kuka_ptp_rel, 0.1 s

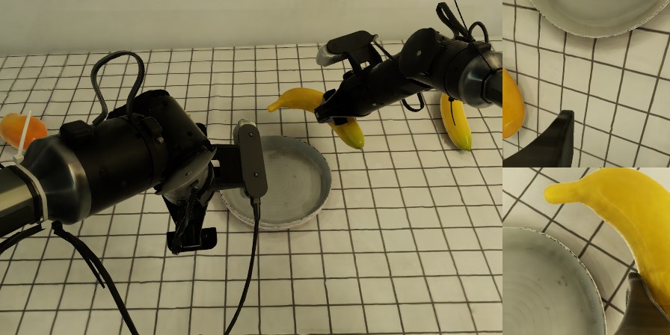R joints 14 127 -102 32 37 -35, 532 -83 84, 44 41 -80, 54 -83 -13, 35. L joints -42 94 -67 25 52 31, 334 122 133, 41 5 -91, -91 -10 -41, 99. Camera 23 31 579, 62 3 -78, 0 -100 -4

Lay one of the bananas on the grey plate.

R: PTP_REL {A1 1.50, A2 -1.15, A3 2.52, A4 0.19, A5 -1.64, A6 1.25}
R: GRIP(0.0)
L: PTP_REL {A1 0.90, A2 -1.14, A3 1.25, A4 0.14, A5 0.06, A6 -0.48}
L: GRIP(100.2)
